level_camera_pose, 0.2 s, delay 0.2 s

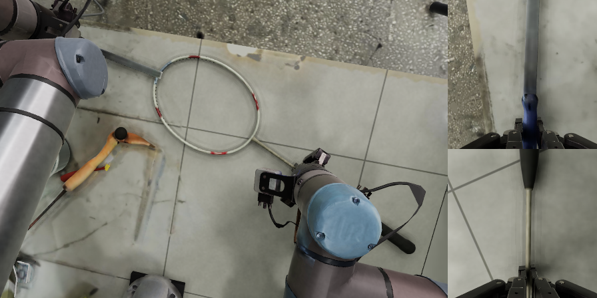R 110 623 -121, 0 100 1, -57 0 -82, 7. L -377 617 156, -1 100 0, -33 0 -95, 19. Camera 642, -9 99 -12, 100 9 0
R528656220500600501443500418007 L406654289499600500467500405019

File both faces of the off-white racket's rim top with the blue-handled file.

R528656220500600501443500418000 L413655286496600501468500405000
